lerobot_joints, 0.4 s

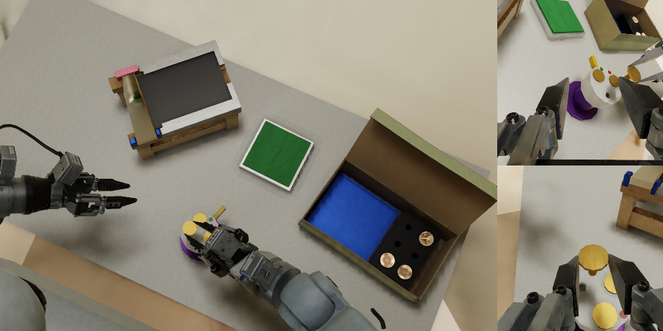R joints -38 32 -54 102 25 6 -15, 254 -13 181, 15 83 -54, 99 -16 2, 27. L joints 35 -15 70 -109 -79 -22 10, 263 124 214, 46 -74 -49, -48 -68 56, 44. Camera 140 -180 1380, 22 10 -97, 41 -91 0
{"right_j1.pos": -38.1, "right_j2.pos": 32.1, "right_j3.pos": -53.5, "right_j4.pos": 102.4, "right_j5.pos": 25.3, "right_j6.pos": 6.2, "right_j7.pos": -15.2, "right_grip.pos": 27, "left_j1.pos": 34.7, "left_j2.pos": -15.3, "left_j3.pos": 69.8, "left_j4.pos": -109.0, "left_j5.pos": -79.0, "left_j6.pos": -22.3, "left_j7.pos": 10.2, "left_grip.pos": 43}

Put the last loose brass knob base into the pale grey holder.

{"right_j1.pos": -40.7, "right_j2.pos": 34.5, "right_j3.pos": -53.2, "right_j4.pos": 98.4, "right_j5.pos": 25.3, "right_j6.pos": 8.7, "right_j7.pos": -14.9, "right_grip.pos": 0, "left_j1.pos": 34.7, "left_j2.pos": -15.3, "left_j3.pos": 69.8, "left_j4.pos": -109.0, "left_j5.pos": -79.0, "left_j6.pos": -22.3, "left_j7.pos": 10.2, "left_grip.pos": 44}
